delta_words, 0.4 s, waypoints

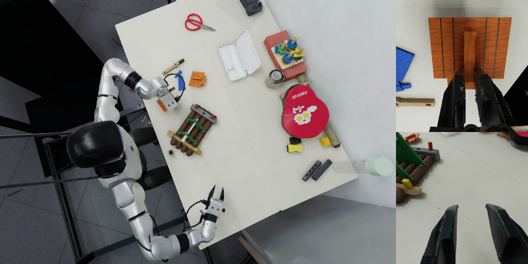R 83 920 -63, 29 37 88, 95 0 -31, 29. L -156 976 348, -2 100 4, -80 1 -60, 9. Camera 1040, 0 98 19, 100 0 0

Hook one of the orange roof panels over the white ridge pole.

R right 0 open 1 L right 24 up 24 near 12 tipaway 8 cw 27 tipright 7 close 9
